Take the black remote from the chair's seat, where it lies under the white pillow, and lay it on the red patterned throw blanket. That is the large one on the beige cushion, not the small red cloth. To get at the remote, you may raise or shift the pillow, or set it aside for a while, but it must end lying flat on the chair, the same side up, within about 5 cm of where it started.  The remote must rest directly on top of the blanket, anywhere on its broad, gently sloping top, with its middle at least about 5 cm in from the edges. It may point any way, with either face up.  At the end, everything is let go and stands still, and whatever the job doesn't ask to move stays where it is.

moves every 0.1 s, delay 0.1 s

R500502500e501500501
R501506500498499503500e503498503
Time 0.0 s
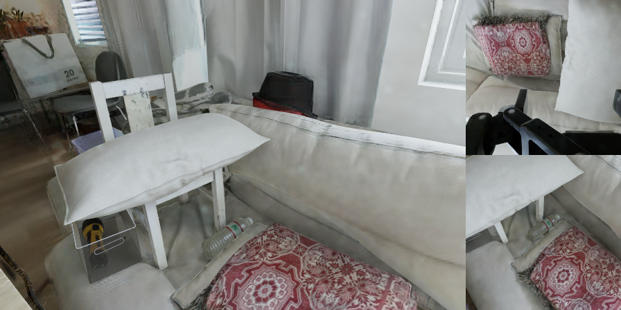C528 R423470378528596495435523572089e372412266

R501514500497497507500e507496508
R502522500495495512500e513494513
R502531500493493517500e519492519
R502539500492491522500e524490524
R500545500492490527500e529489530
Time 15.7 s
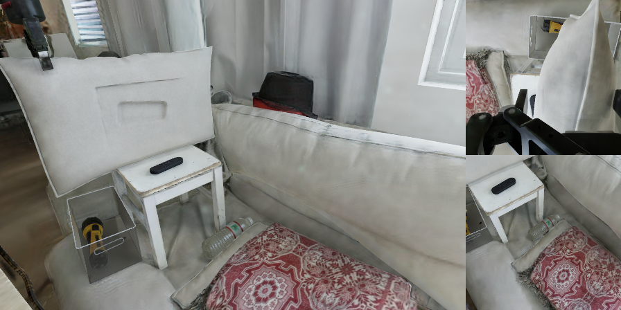C528 R387532419511598485439519577089e398416322

R497502503
R497502503
R498502502
R499479501
R500455501
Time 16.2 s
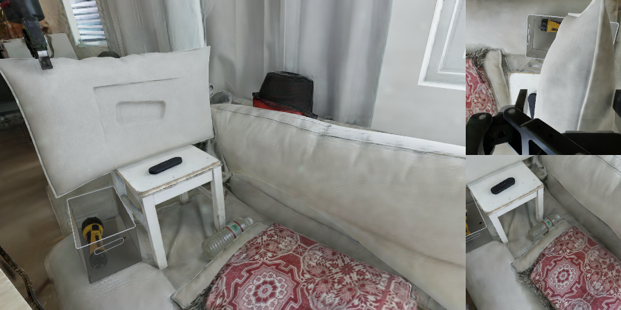C528 R386531420511598486439517577089e397416321

R502434498501500501500
R504420494
R513438484502497503500
R524461475503495504500
R535484468503494505500
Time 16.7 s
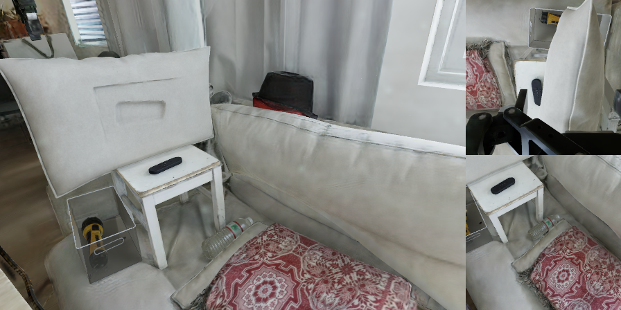C528 R387512421512599490439516578089e395413314

R529497471502496505500
R530503471503496505500
R529505471505495505500
R533505469506494505500
R526503473505495504500
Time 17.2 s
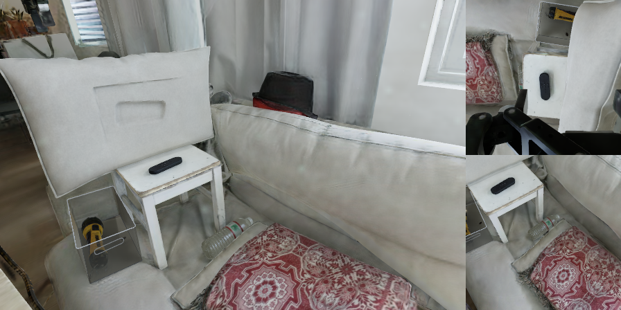C528 R400509412510599495434510574089e394409300

R528506474505495504500
R529510476506495503500
R534515476506494504500
R526512480505495503500
R525517484504495503493
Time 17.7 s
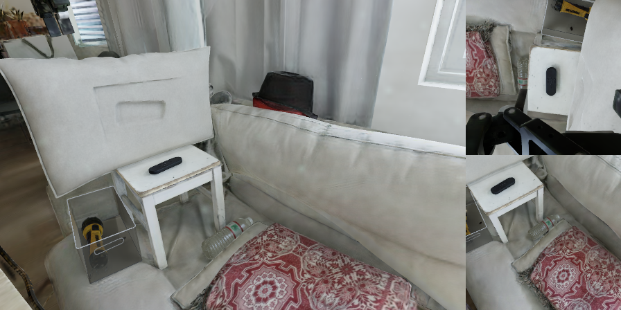C528 R413513404508600502429504570089e393408291

R524523489504495502493
R527530492504494502494
R522524494503496502500
R522528497502496501494
R522532502502496501494
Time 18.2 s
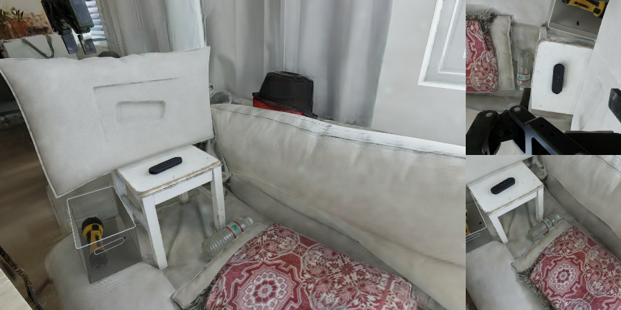C528 R422521400507599507425501567081e394407289

R525539504502495500495
R522533504501496500500
R525535504501495499494
R527537505501495499494
R531541505501494498495
